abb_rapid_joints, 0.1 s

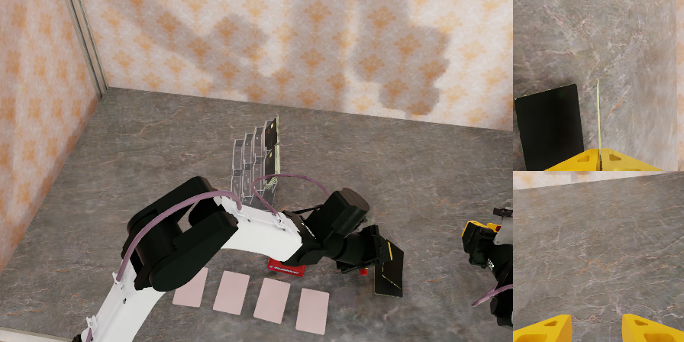R joints -14 91 24 44 -20 0, 391 -342 98, 92 13 -36, 9 -99 -13, 27. L joints -48 123 77 11 15 -64, 321 -163 59, 28 -76 -58, -5 -62 78, 1. Camera -193 -1 868, 64 11 -76, 17 -99 0
T_ROB_R: MoveAbsJ [-13.9,90.9,24.4,44.1,-20.4,0.2], vmax, fine, tool0;
T_ROB_R: g_MoveTo 27.2;
T_ROB_L: MoveAbsJ [-47.5,123.3,76.6,10.6,15.0,-63.8], vmax, fine, tool0;
T_ROB_L: g_MoveTo 0.7;

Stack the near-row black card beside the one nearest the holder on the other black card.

T_ROB_R: g_MoveTo 28.2;
T_ROB_L: MoveAbsJ [-48.0,126.0,75.1,16.0,13.9,-64.6], vmax, fine, tool0;
T_ROB_L: g_MoveTo 0.0;
